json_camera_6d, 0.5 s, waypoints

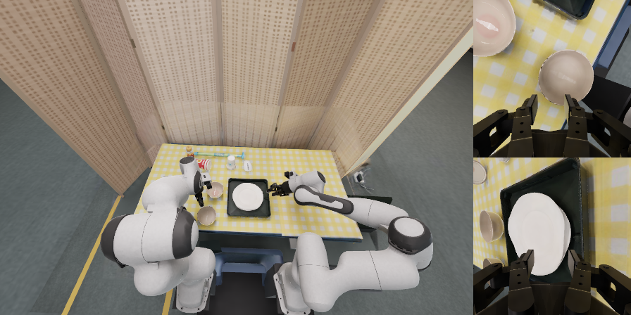R 220 221 1157, -66 37 65, 73 50 46, 44. L -209 258 1069, 6 75 65, 39 58 -71, 35. Camera 1151, 2 -63 -78
{"right": {"position": [0.220, 0.221, 1.157], "rotation": [0.157, -0.778, 0.609, 0.732, 0.505, 0.457], "gripper": 0.044}, "left": {"position": [-0.209, 0.258, 1.069], "rotation": [0.918, -0.302, 0.257, 0.391, 0.584, -0.711], "gripper": 0.035}}

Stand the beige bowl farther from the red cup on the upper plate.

{"right": {"position": [0.278, 0.196, 1.103], "rotation": [0.167, -0.762, 0.625, 0.785, 0.487, 0.384], "gripper": 0.074}, "left": {"position": [-0.212, 0.286, 1.125], "rotation": [0.876, -0.366, 0.315, 0.475, 0.535, -0.699], "gripper": 0.035}}
